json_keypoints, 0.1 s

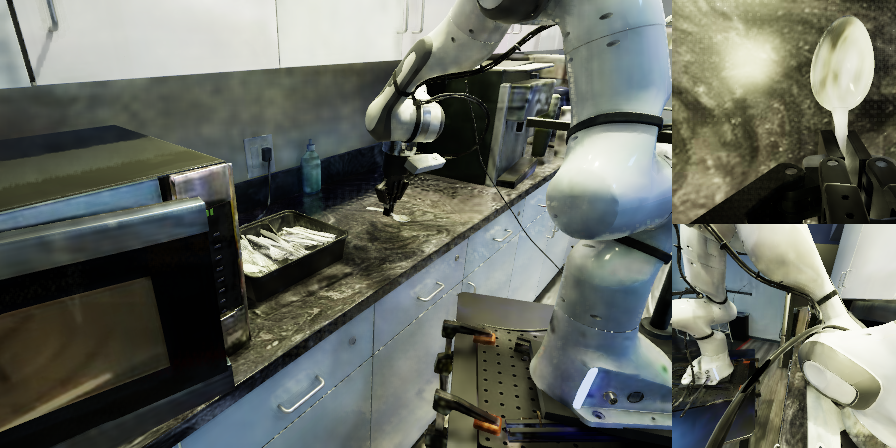R 397 -452 74, 11 3 -99, 46 89 8, 8. Camera 233 617 509, 26 -88 -40, -96 -28 -1
{"arm": {"points": [383.8, -455.2, 192.9, 390.7, -464.0, 72.6, 403.4, -439.3, 74.8]}}

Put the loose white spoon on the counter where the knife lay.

{"arm": {"points": [384.8, -474.9, 166.3, 390.6, -481.9, 46.2, 399.5, -464.0, 47.3]}}
